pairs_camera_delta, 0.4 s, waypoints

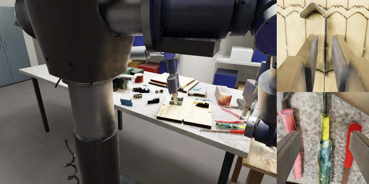R 528 122 822, -6 90 42, -12 41 -90, 47. L 231 60 1038, 19 93 32, -34 37 -87, 13. Camera 503, 1 -92 -39

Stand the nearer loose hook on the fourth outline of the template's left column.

R: rotation rx=+0.3 ry=-0.1 rz=-0.2 grip=-1 | L: position x=+0 y=-5 z=-4 rotation rx=-0.1 ry=+0.2 rz=+0.3 grip=+5
